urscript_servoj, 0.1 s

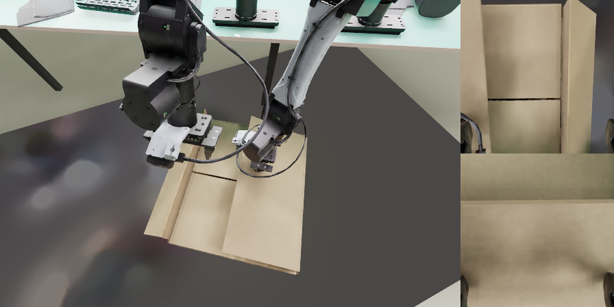R joints 144 164 97 -20 7 60, -337 94 -250, 4 12 -99, 99 -11 3, 97. L joints 167 128 83 -29 -2 -6, -458 277 -30, -28 3 -96, 11 99 0, 98. Camera -664 152 378, 46 6 -88, 10 -99 -1
servoj([2.5079, 2.8706, 1.6930, -0.3534, 0.1179, 1.0404]) # right
rq_move(2) # right
servoj([2.9198, 2.2370, 1.4573, -0.5038, -0.0325, -0.1085]) # left
rq_move(0) # left

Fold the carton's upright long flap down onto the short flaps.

servoj([2.4914, 3.0360, 1.8024, -0.2440, 0.1563, 1.0129]) # right
rq_move(0) # right
